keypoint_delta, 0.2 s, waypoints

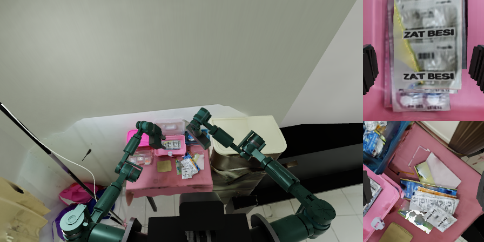R 96 992 639, 15 95 27, 64 11 -76, 80. L -149 1170 753, 41 90 15, 6 14 -99, 72. Camera 1221, -1 77 63, 100 2 0

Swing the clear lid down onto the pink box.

R500500500 L487467495498499503498502494
